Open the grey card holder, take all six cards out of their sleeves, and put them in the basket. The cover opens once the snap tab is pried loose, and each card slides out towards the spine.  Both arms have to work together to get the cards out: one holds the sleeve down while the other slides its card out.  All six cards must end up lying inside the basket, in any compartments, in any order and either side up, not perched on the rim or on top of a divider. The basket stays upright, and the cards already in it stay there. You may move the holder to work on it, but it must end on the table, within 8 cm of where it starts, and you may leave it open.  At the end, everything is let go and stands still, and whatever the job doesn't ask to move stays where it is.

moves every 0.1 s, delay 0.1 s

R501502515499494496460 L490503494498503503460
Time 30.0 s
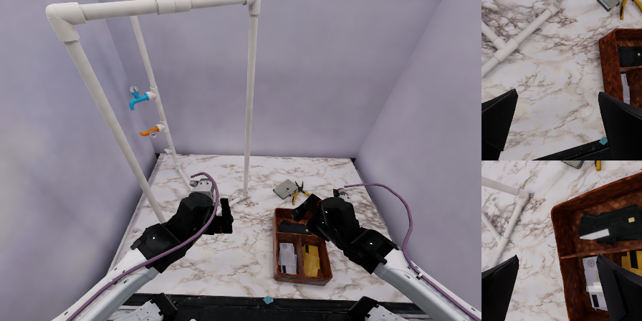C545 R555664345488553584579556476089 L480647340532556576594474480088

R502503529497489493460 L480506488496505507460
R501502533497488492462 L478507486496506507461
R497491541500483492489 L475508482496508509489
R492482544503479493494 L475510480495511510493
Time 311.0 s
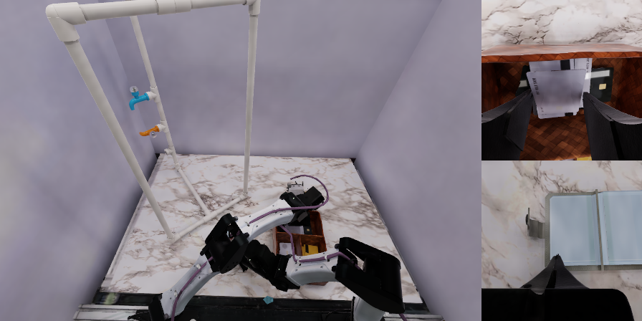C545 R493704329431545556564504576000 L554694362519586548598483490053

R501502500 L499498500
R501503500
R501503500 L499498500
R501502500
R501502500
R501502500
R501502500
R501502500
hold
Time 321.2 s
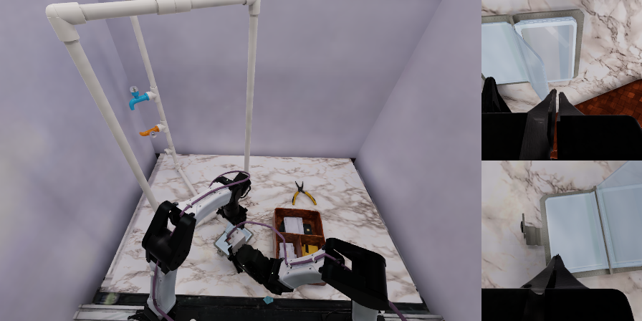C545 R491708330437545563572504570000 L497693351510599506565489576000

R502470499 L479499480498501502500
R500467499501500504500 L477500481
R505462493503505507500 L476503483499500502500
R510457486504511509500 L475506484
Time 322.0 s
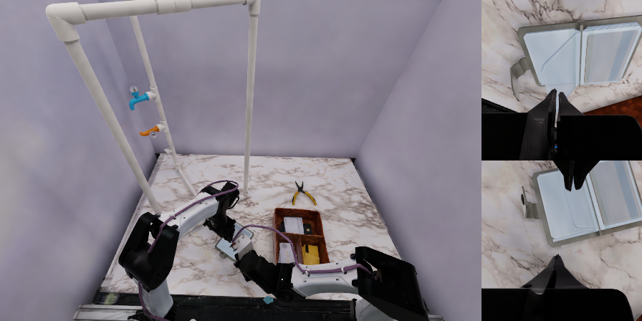C545 R502703323446553566577498564000 L485694338507600501564495577000

R522469552507525513500 L516495540499502502500
R520468551508523513500 L524501545497502503500
R510467540508518514500 L516509530496502504500
R504471540509517514500 L514515522494501505500
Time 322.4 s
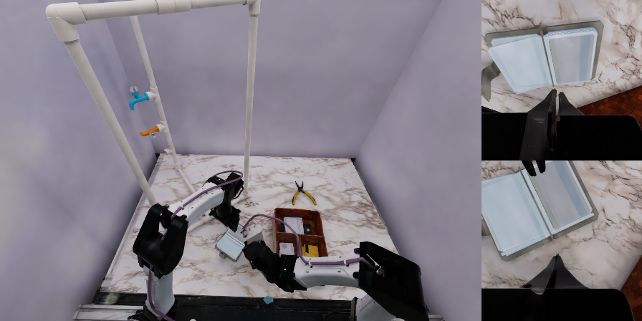C545 R512703334461553575588496548000 L490692349507600502564494577000

R499475541509517514500 L514516518495501505500
R495476538509515514500 L514513517497501504500
R491478540509514514500 L511516512498501503500
R486475539510512515500 L505517506498500503500
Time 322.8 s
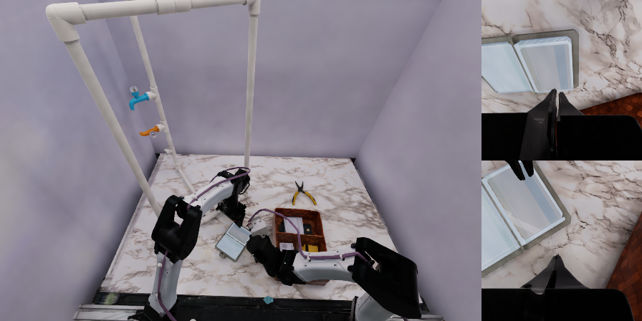C545 R517706340471554579592494538000 L495696355505600498565498576000

R482471539511512517500 L504517506
R482469537512511517500 L504516506
R480469534512509517500 L504514507
R478468532512507517500 L504510508
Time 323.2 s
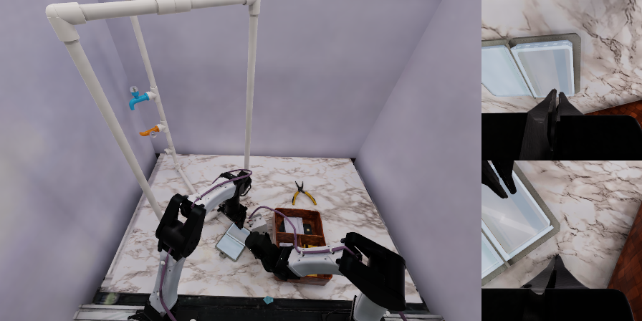C545 R518709344477554581594492532000 L496699354504600496565501576000

R477469531511506517500 L503509508
R477471530511506516500 L502509507
R478473529510505516500 L502508507
R479474528510505515500 L502508507
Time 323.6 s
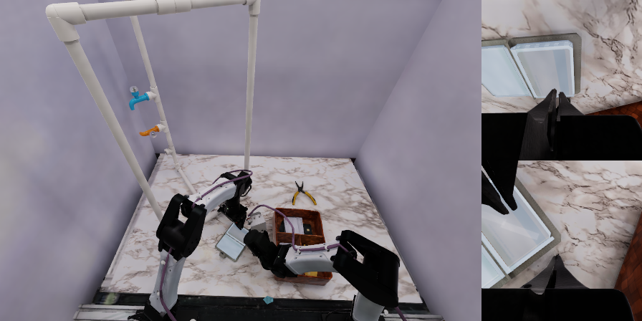C545 R517709347477552582595494530000 L496699354503600496565501576000

R481474525509504515500 L502507507
R483474523509504514500 L502504507
R484475520508503513500 L502499505
R484475520508503513500 L501497503
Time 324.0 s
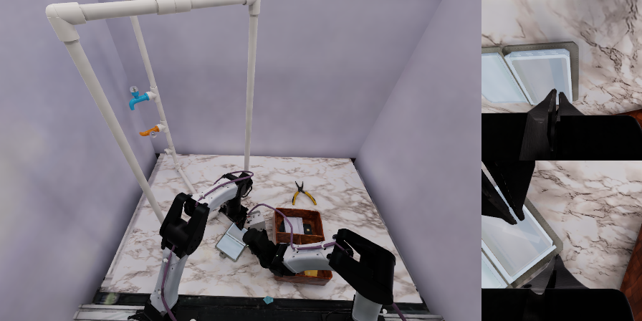C545 R516709349478551583596495529000 L496702355502600495565502576000

R484475520508503513500 L500498501
R484475519508503513500
R484475518508503512500
R484476514507502512500
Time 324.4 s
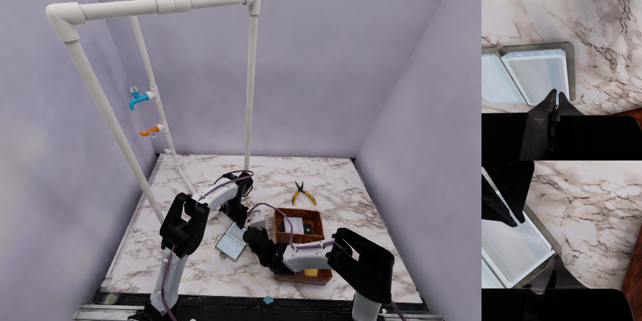C545 R515709350478550584596496528000 L496701356502600497565501576000

R485478511507501511500
R489482508506501509500
R493487506504501506500
R496491503503501504500
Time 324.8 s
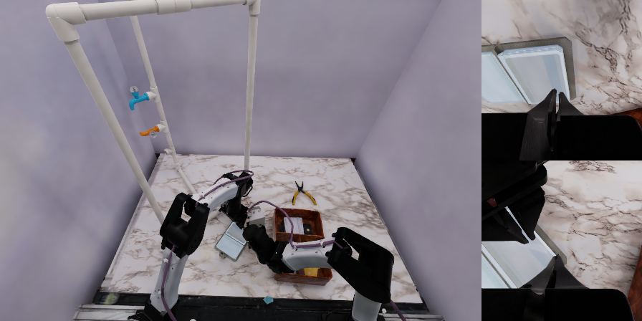C545 R512705353475544586596501527000 L496701356502600497565501576000

R499494502
R500497501
R501498500
R502499499
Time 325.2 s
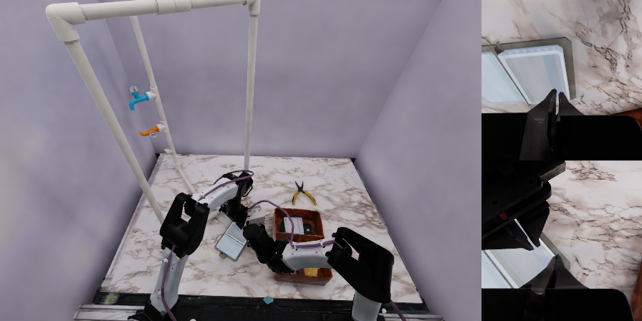C545 R511703354474542587596504526000 L496701356502600497565501576000

hold
hold
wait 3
R501503500499497499500 L497500501500493500500
R500506500499495499500 L494501502500486500500
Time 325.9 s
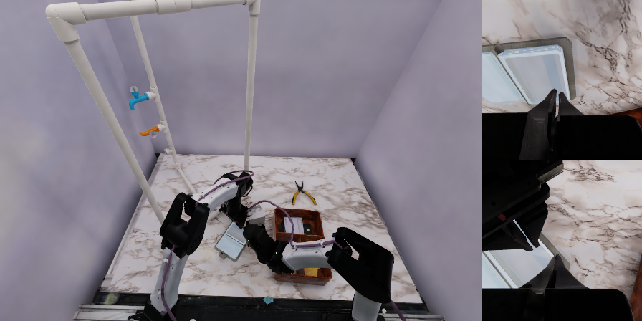C545 R511703354475541587596504526000 L496701356502600497564501576000

R499509500499493499500 L494504502500487500500
R498511500499491499500 L495506499500490500500
R499515499499489499500 L495507499500494500500
R499519498499488498500 L495507500500496500500
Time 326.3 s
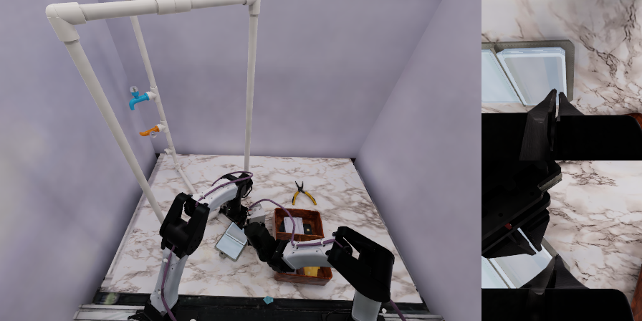C545 R511703356472541587596505528000 L497703355502600497558502582000

R500518497499489497500 L495506500
R498516496499491497500 L495507500
R498516495499493497500 L494507499
R500517494498495496500 L494505499
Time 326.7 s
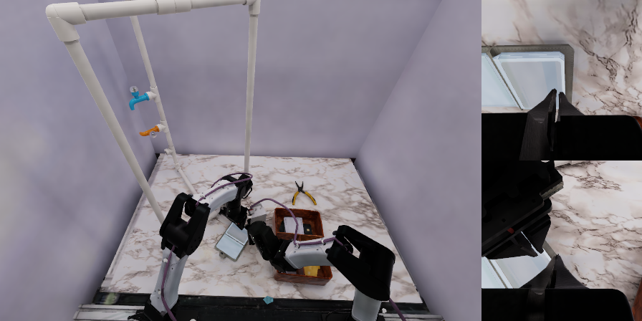C545 R510703356467539586594506534000 L497704356503600497557501582000

R502518494498495496500 L494504499
R503519494497496495500 L494503498
R503518494498496495500 L494503498
R502512497498498497500 L494503498
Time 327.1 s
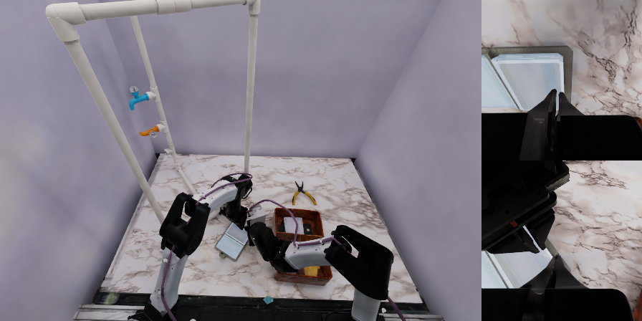C545 R510705355465541584593505536000 L497704356503600498557500582000

R501504499 L495503498
R501504499 L496502498
R501504499 L497502498
R501504499 L498502499
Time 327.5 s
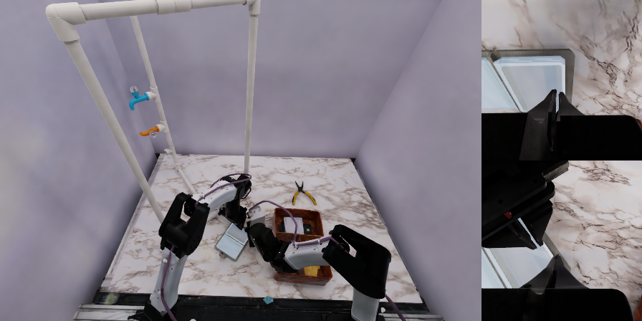C545 R510706355464541584593504537000 L496705356503600498556500583000

R501503499 L498502499
R501503499 L499501499
R501503499 L499501499
R501503499 L499501499
R501503499
R501503499
R501503499
R501503499
R501503499
R501502499
R501502499
R501502499
R501502499
R501502499
R501502499
R506512495497499496500 L498504498499500501500
R510522491494499492500 L496508497498500503500
R510522491494499492500 L495510496498500503500
R510521491494499493500 L494512495497501504500
R509520491495499493500 L489509486495501505500
R509520491495499493500 L485505479494502506500
R509520491495499493500 L484505478494501506500
R510520492495499493500 L483505475493501506500
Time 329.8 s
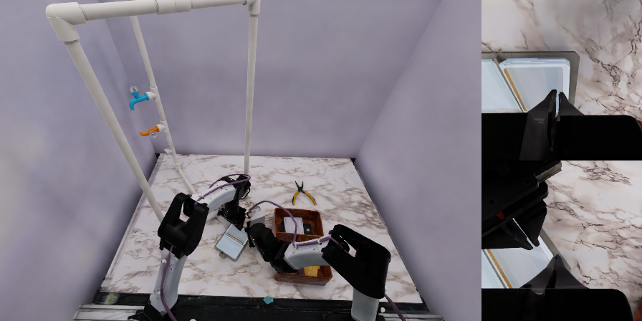C545 R510707355464541584593504537000 L495705355502600497555501583000

R510520492495499493500 L483505476494501506500
R510520492495499493500 L485505480494501506500
R509520491495499493500 L485505480495501505500
R509520491495499493500 L487505482495501505500
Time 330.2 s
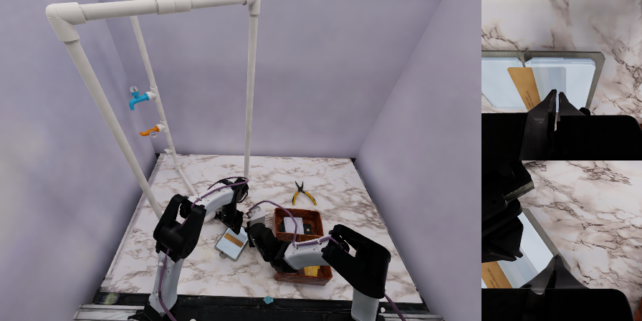C545 R510707355464541584593504537000 L492705350500600494555505583000

R509520491495499493500 L486504481495501505500
R510520492495499493500 L489505486496501504500
R510520492495499493500 L489504486496501504500
R510520492495499493500 L489504485496501504500
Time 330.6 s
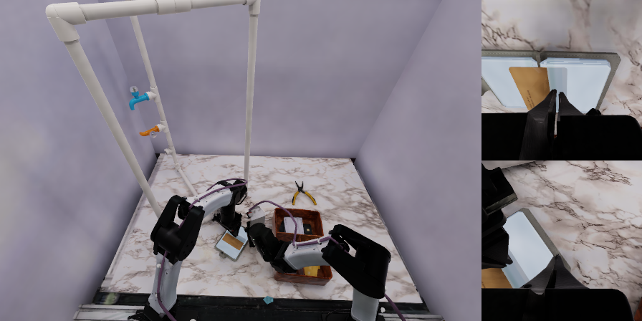C545 R510707355464541584593504537000 L490704348499600493555506583000

R509520491495499493500 L488504484496501504500
R509520491495499493500 L488504484496501504500
R509520491495499493500 L490504487496501504500
R510520492495499493500 L492504490497502504500
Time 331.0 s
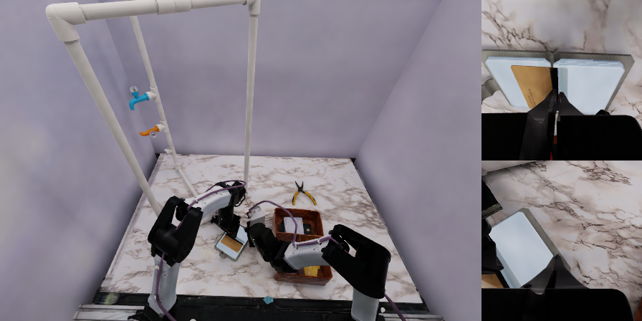C545 R510707355464541584593504537000 L489704345498600491555508583000

R510520492495499493500 L494504492497502503500
R510520492495499493500 L495504494498502503500
R509520491495499493500 L495504494498502503500
R509520491495499493500 L495504495498502503500
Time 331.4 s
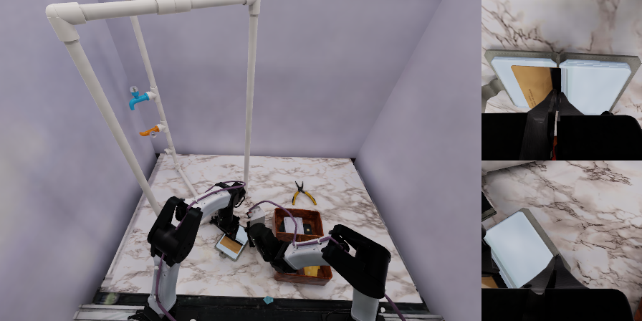C545 R510707355464541584593504537000 L488704344498600490555509583000

R509520491495499493500 L495504495498501503500
R510520492495499493500 L496503496
R510520492495499493500 L496503496
R510520492495499493500 L496503496
R509520491495499493500 L496503496
R509520491495499493500 L503496505505501497500
R509520491495499493500 L511489514511500493500
R510520492495499493500 L511481514511500493500
R510520492495499493500 L511474514510500493500
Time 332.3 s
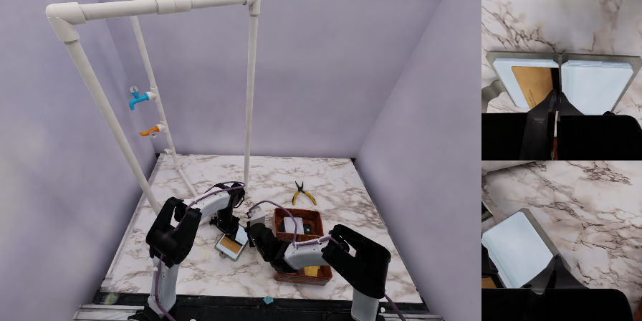C545 R510707355464541584593504537000 L488704344498600492555508583000

R510520492495499493500 L507477509507499494540
R509520491495499493500 L505480503506498494540
R509520491495499493500 L504483500505498494540
R509520491495499493500 L503488499506498493531
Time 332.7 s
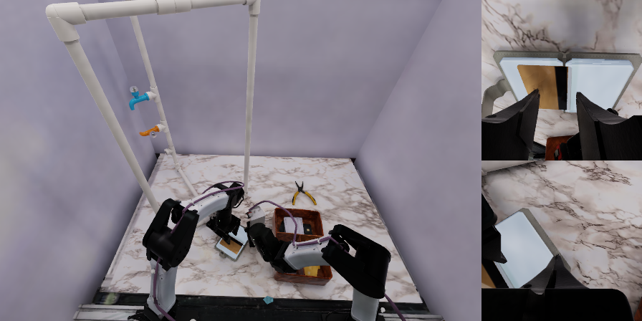C545 R510707355464541584593504537000 L486703343497600493555507583039

R510520492495499493500 L506489503508498492527
R510520492495499493500 L507490506510498490517
R510520492495499493500 L510489511512498489500
R509520491495499493500 L510490512512498489500
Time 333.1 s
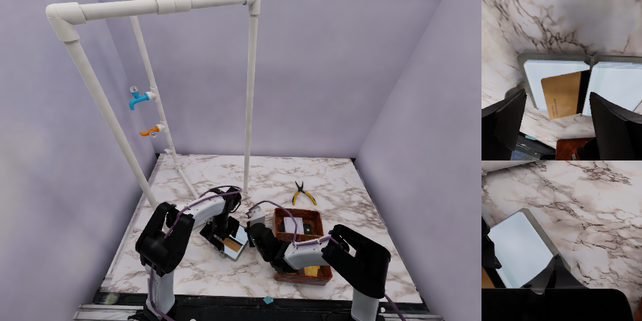C545 R510707355464541584593505537000 L483704338497600493555507583068

R509520491495499493500 L510491511511498490500
R509520491495499493500 L510491512510498490500
R510520492495499493500 L511491512508498491500
R510520492495499493500 L511490512506498492500
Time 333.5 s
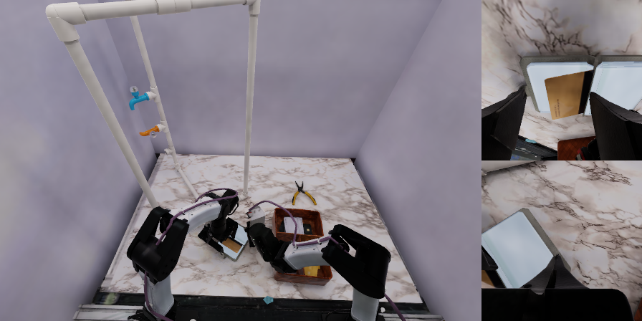C545 R510707355464541584593505537000 L482704338500600499555501583068

R510520492495499493500 L511490512505499493500
R509520491495499493500 L511490512505499493500
R509520491495499493500 L511490512505499493500
R509520491495499493500 L511490512505499493500
R510520491495499493500 L510490511505499494500
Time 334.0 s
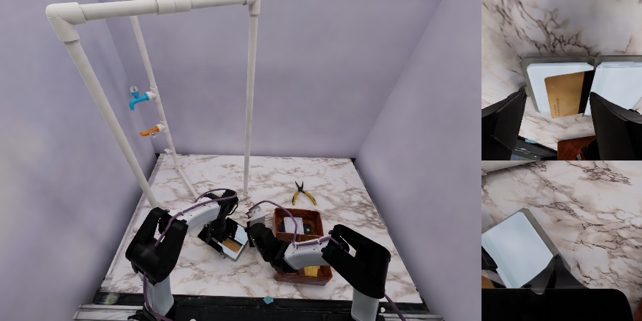C545 R510707355464541584593505537000 L482704338501600500555500584068

R510520492495499493500 L510491509504499495500
R510520492495499493500 L508493506503500496500
R510520491495499493500 L506495504502500497500
R509520491495499493500 L505497503
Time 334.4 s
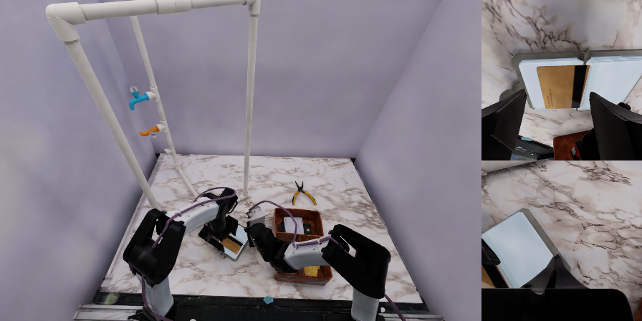C545 R510707355464541584593505537000 L484703340504600503554495584068

R509520491495499493500 L503498503
R510520491495499493500 L502498502
R510520492495499493500 L501498502
R510520492495499493500 L501498502
R510520491495499493500 L501498502
R509520491495498493500
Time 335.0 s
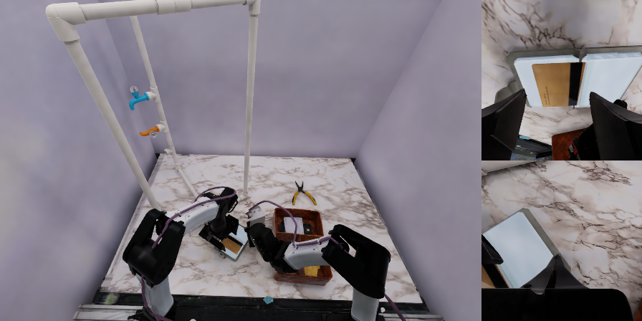C545 R510707355464541584593505537000 L484703340506600504554494584068

R509520491495498493500
R510520491495499493500
R510520491495499493500
R510520491495499493500
R510520491495499493500
R510520491495498493500 L500503499
R509520491495498493500 L500505499
R510520491495499493500 L501507500499499501500
R510520491495499493500 L500509500
R510520491495499493500 L501511500
R509520491495498493500 L501513500
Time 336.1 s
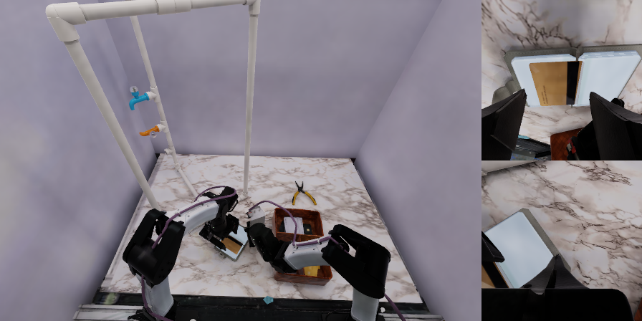C545 R510707355464541584593505537000 L485702341506600504554493584068

R510520491495498493500 L501513500
R510520491495498493500 L500513498497500501500
R510520491495499493500 L499513497497500502500
R510520491495499493500 L499512496496500502500
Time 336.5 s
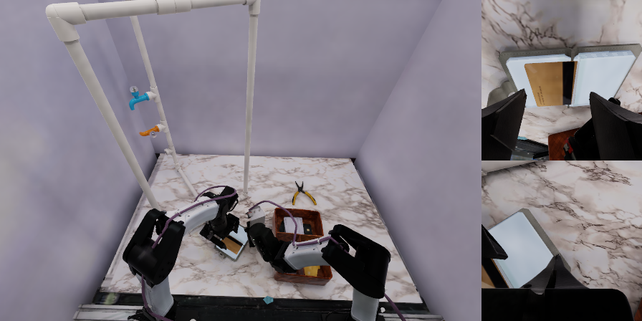C545 R510707355464541584593505537000 L485702342507600505554492584068

R510520491495499493500 L499512497497500502500
R510520491495499493500 L499511497497500501500
R510520491495499493500 L499510497
R510520491495498493500 L500506498
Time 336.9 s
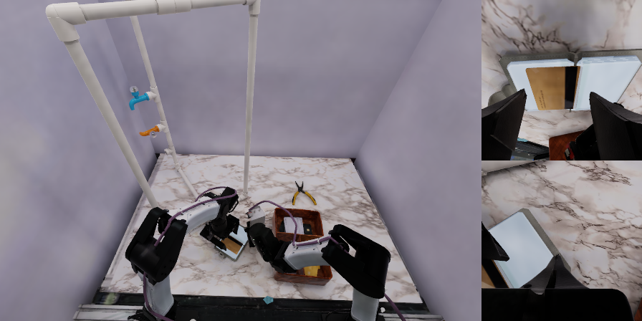C545 R510707355464541584593505537000 L485704341506600503554494584068

R510520491495498493500 L500503498
R510520491495498493500 L499502498
R510520491495499493500 L499502497
R510520491495499493500 L498502497
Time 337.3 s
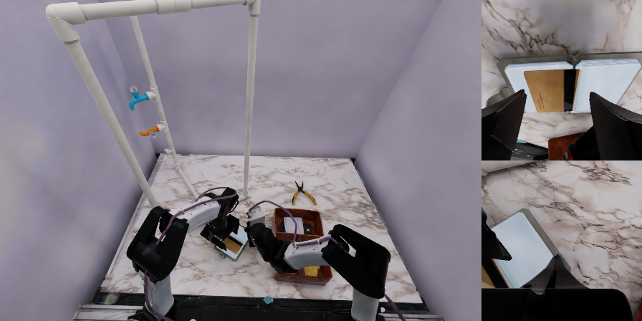C545 R510707355464541584593505537000 L485705341506600504554494584068

R510520491495499493500 L498502497
R510520491495499493500 L498502497
R510520491495499493500 L498502497
R510520491495498493500 L499502497
R510520491495498493500 L499501498
R509520491495498493500
R510520491495499493500
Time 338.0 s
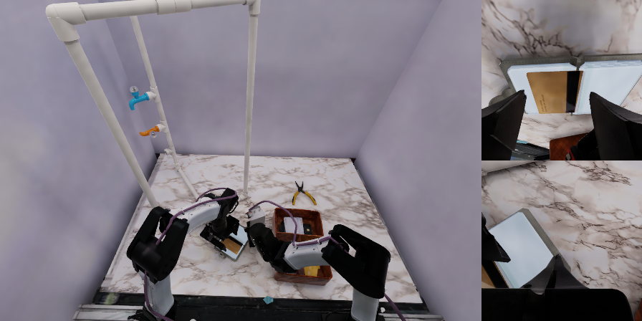C545 R510707355464541584593505537000 L485705341506600503554495584068

R510520491495499493500
R510520491495499493500 L500500500500500501480
R510520491495499493500 L500500500500500501480
R510520491495498493500 L500500500500500500485
R510520491495498493500 L500500500500500500495
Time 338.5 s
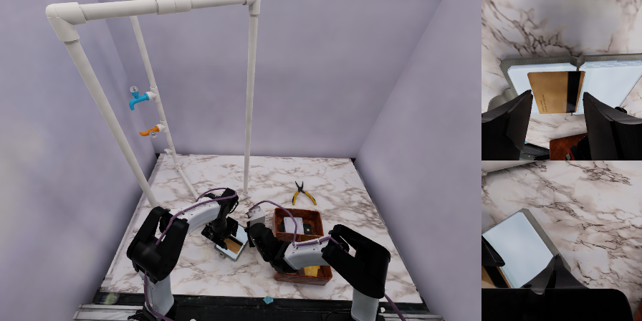C545 R510707355464541584593505537000 L485705341506600503554495584053

R510520491495498493500 L501500500499500500495
R510520491495499493500 L500500500500500500495
R510520491495499493500 L500500500500500500505
R510520491495499493500
R510520491495499493500
R510520491495499493500
R510520491495498493500
R510520491495498493500
R509520491495498493500
R510520491495499493500
R510520491495499493500 L498496496
R510520491495499493500 L496493492
R510520491495499493500 L495492491
R510520491495498493500 L495492491
R510520491495498493500 L498486495
R510520491495498493500 L500480500
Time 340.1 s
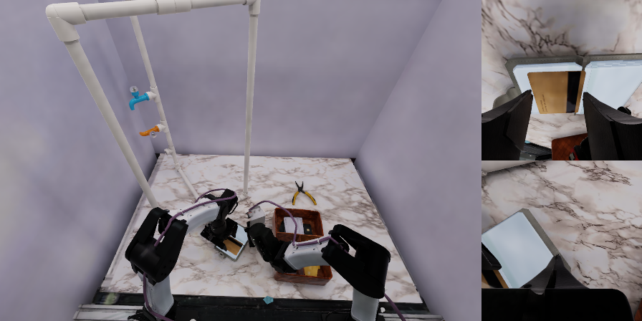C545 R510707355464541584593505537000 L484705340506600502554495584053

R505506495498499496500 L503472506
R501493500501500500500 L508464513
R502487500 L505459527503500498500
R503482499 L499460534
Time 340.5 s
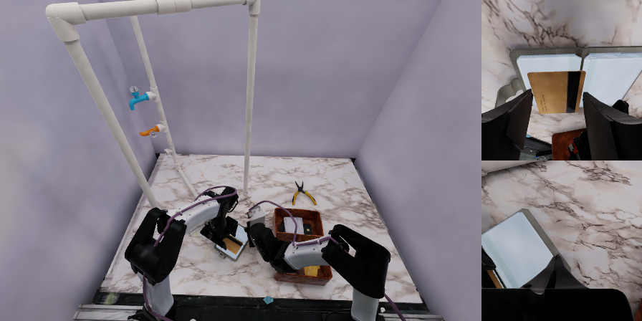C545 R510707355464541584593505537000 L485701341505600502554496584053

R504476498 L491466536
R505472500 L496471534502507502500
R504469502 L504472530505514504500
R500469505503500504500 L509476519505515503500
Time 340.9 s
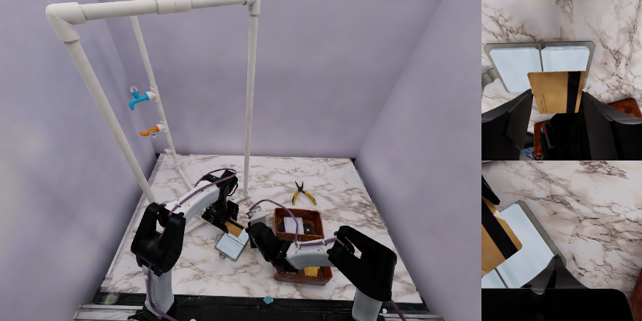C545 R513706353466546582593502538000 L486691353507600505553492584053

R495459496505500505500 L515474520508519504500
R489448487506500507500 L518474522510521506500
R483441478507496509500 L527475524513524507500
R478440472507493510500 L534476522514525507500
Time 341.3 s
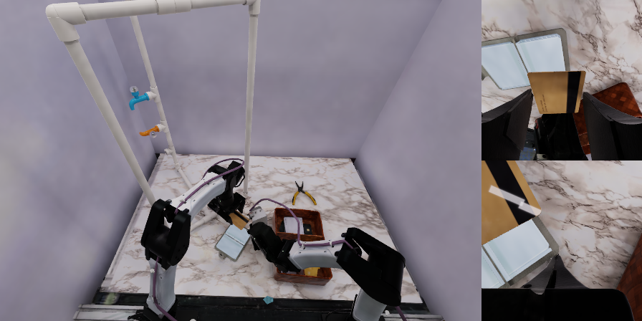C545 R515705349467551580592498539000 L492685360507599510566488574053

R482450480507494510500 L524482514511520506500
R484462478506491508500 L525484513511519506500
R484469473505487507500 L525484514512519506500
R486472476504487507500 L521484514512516505500
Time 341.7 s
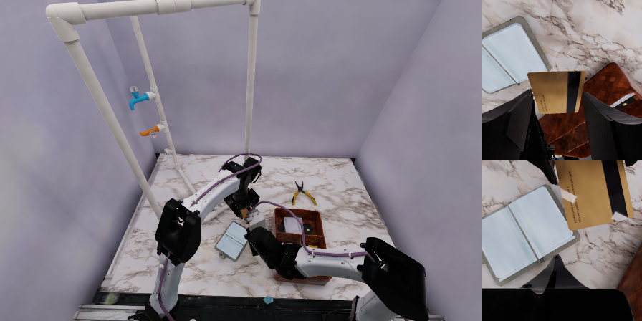C545 R511697341460549577589500546000 L503681363507598518580483558053

R485476472504484508500 L528485510513518505500
R485480472505482508500 L532487506514519505500
R486482477505484508500 L527487508513516504500
R482482474506482509500 L533488509515518504500
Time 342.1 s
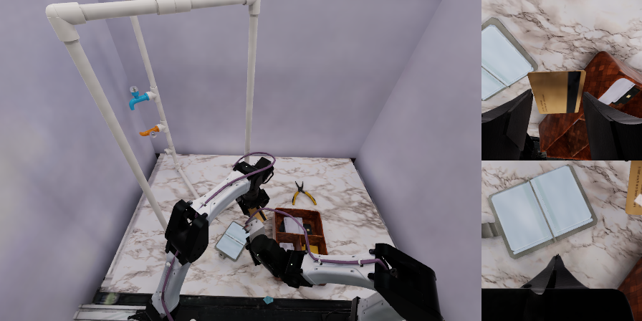C545 R510699332451553569582500558000 L513680364508597524589482542053

R478478475506482512500 L536486511516519504500
R478475480507484513500 L530485514516515502500
R478475477506483514500 L536486510517517502500
R476475477506482514500 L537488505517518502500
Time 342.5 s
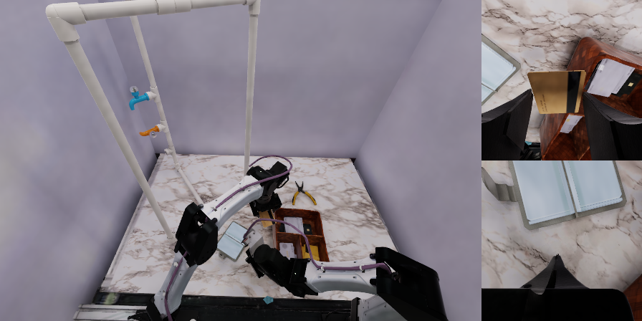C545 R510704323443557559572501569000 L523679362509595530595483525053

R477474480507484514500 L532488508516515502500
R478471487507488514500 L539488507517517501500
R479467496508493515500 L542487506517518501500
R480465502508496515500 L536486510517515500500
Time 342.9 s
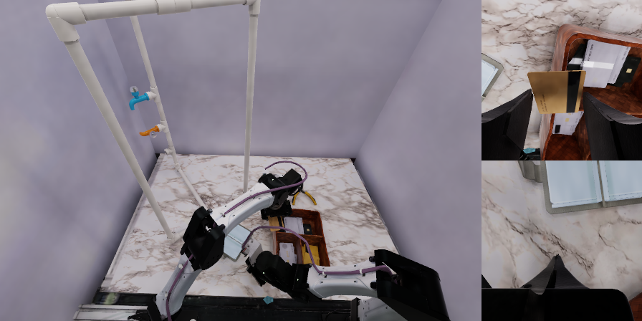C545 R509706317436558551564502577000 L533680359512593536598484508053

R481465503508497514500 L539492511515512499500
R482466503508497514500 L539500513513509499500
R483467503507497513500 L535502516511506498500
R484469503507498513500 L529508516509504498500
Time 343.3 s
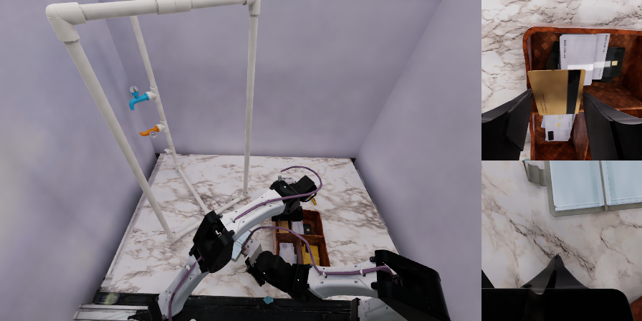C545 R507705317434555551562503578000 L544682358516590541599485494053

R487475503505499511500 L523509515508502498500
R490485503503500507500 L520508515508501497500
R494493502502500504500 L520506515508500497500
R497497502 L517500513508500496500
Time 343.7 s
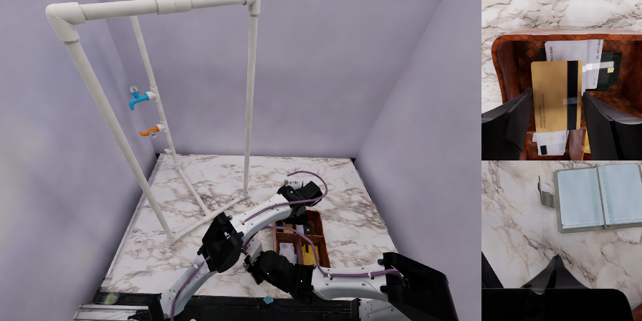C545 R504698317428547552560504580000 L549688359516590542599486492053

R499499502 L514499512507500497500
R500502501 L512496512507500496500
R501503500 L510496512507500496500
R502504500 L509498512507500496500
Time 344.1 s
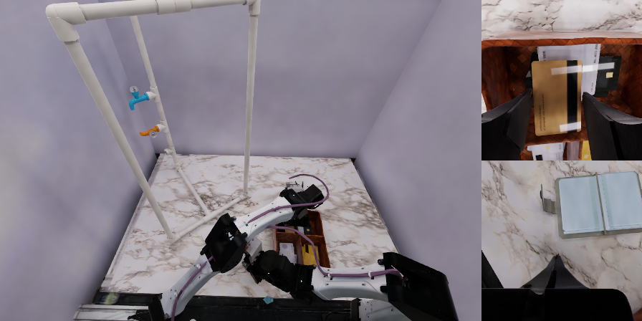C545 R503697318427544552560505580000 L551691359516589542599486491053

R502504500 L507501511506500497500
R502504500 L506503509506500498500
R501503500 L506499509506500498500
R501503500 L506497509506500498500
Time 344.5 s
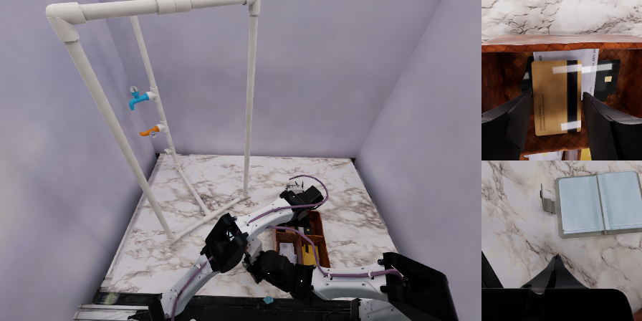C545 R503697318427544552560505580000 L552694360518589543598485491053

R501503500 L505494509505500498500
R501503500 L504494509505499498500
R501503500 L503494509505499499500
R501502500 L503494509505500499500
